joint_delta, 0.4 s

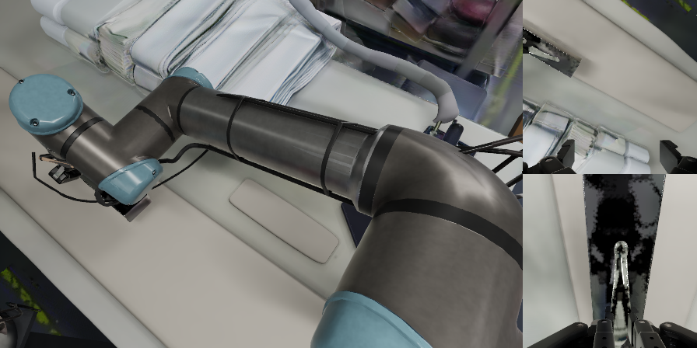R joints 150 -35 49 -130 -92 5, 356 355 135, 26 37 -89, -82 57 0, 18. L joints 72 -126 112 -104 -81 -15, 381 582 430, 49 1 -87, -1 100 1, 88. Camera 20 -53 686, 51 7 -85, 7 -100 -4

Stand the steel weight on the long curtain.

R527571423506497504483
